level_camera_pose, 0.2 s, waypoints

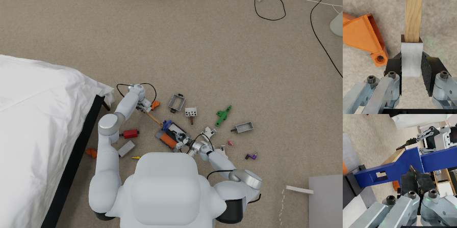R -10 1371 371, -82 18 54, 5 -92 38, 0. L -207 1426 550, 0 100 0, -64 0 -77, 22. Camera 1495, 0 94 34, 100 0 0
R498843343418518554505408538000 L448857388500600500436500423022

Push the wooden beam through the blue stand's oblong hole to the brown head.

R497845345418518555505408538000 L448857388500600500436500423010
